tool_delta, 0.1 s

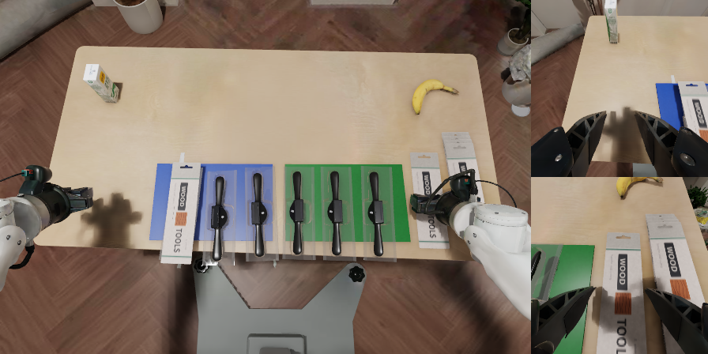R 404 821 193, 1 87 50, 100 -1 -1, 79. L -427 714 187, 1 86 50, 100 0 -1, 42. Camera 854, -1 96 29, 100 1 0

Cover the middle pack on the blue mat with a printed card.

R501498500501501500501 L500500500500500500501
